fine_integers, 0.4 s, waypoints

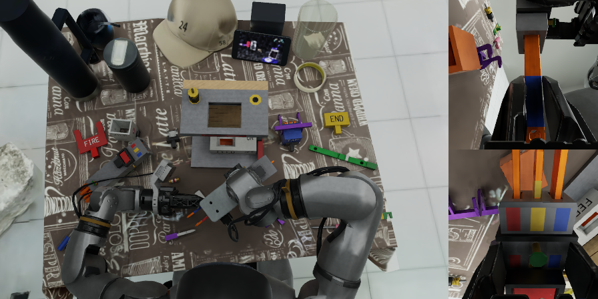R 238 -24 125, 21 -3 -98, 78 61 15, 44. L 198 64 115, -3 -100 0, -22 0 98, 14. Camera 103 1 873, 27 2 -96, 1 -100 -2
23782,-2380,12480,13076,26278,1006,4417,19833,6435,11535,15653,-1950,1477,1369

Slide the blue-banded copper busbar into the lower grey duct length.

23781,-2381,12479,13076,26278,1005,0,20068,6089,11572,15623,-1935,1485,0
